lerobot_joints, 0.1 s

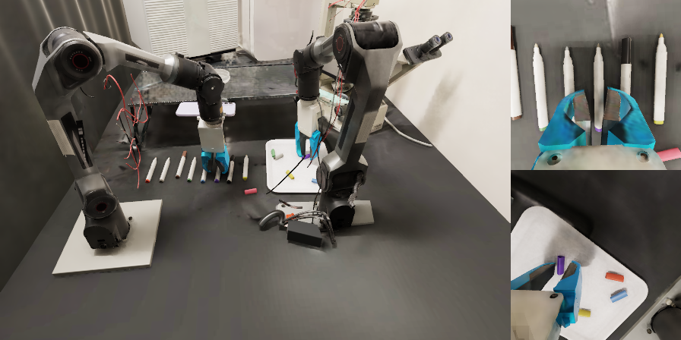R joints 10 85 -51 -8 60 -152, 242 -262 15, 0 -11 -99, -91 -41 4, 27. L joints -60 94 -60 14 54 73, 209 20 14, 24 -2 -97, -14 -99 -1, 27. Camera -499 -22 569, 78 -8 -62, -11 -99 -1
{"right_j1.pos": 10.4, "right_j2.pos": 84.9, "right_j3.pos": -51.0, "right_j4.pos": -8.0, "right_j5.pos": 59.9, "right_j6.pos": -151.5, "right_grip.pos": 19, "left_j1.pos": -59.6, "left_j2.pos": 94.0, "left_j3.pos": -60.2, "left_j4.pos": 13.9, "left_j5.pos": 53.9, "left_j6.pos": 72.6, "left_grip.pos": 20}

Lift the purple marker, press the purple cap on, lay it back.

{"right_j1.pos": 10.4, "right_j2.pos": 85.0, "right_j3.pos": -49.8, "right_j4.pos": -7.4, "right_j5.pos": 57.9, "right_j6.pos": -152.1, "right_grip.pos": 0, "left_j1.pos": -59.3, "left_j2.pos": 95.1, "left_j3.pos": -60.5, "left_j4.pos": 13.4, "left_j5.pos": 54.0, "left_j6.pos": 72.6, "left_grip.pos": 0}
